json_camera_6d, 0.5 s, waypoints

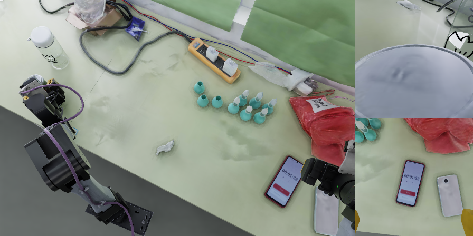R 378 139 753, 14 -11 98, 94 34 -9, 93. L -470 -101 1048, -50 -65 57, 82 -56 8, 66. Camera 1049, 0 -33 -94
{"right": {"position": [0.378, 0.139, 0.753], "rotation": [0.324, -0.934, -0.153, 0.936, 0.340, -0.092], "gripper": 0.093}, "left": {"position": [-0.470, -0.101, 1.048], "rotation": [-0.267, -0.511, -0.817, 0.824, -0.561, 0.081], "gripper": 0.066}}

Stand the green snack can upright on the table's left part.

{"right": {"position": [0.378, 0.139, 0.753], "rotation": [0.324, -0.933, -0.154, 0.936, 0.340, -0.092], "gripper": 0.093}, "left": {"position": [-0.536, -0.111, 1.056], "rotation": [-0.008, -0.338, -0.941, 0.768, -0.605, 0.211], "gripper": 0.026}}
